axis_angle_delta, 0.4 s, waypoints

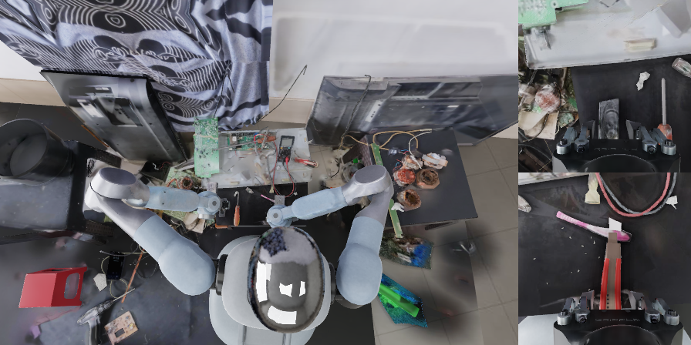R 237 -22 20, 11 0 -99, 0 -100 0, 49. L 286 236 23, 17 -8 -98, 0 -100 8, 46. Camera 43 49 1340, 31 2 -95, 7 -100 0

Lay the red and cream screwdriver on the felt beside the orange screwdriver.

right position: 0.8 -0.5 5.2; rotation: 0.19 -0.06 0.98 1.6; gripper: 5.0
left position: -0.4 0.2 1.8; rotation: -0.01 0.98 -0.22 0.1; gripper: 4.6
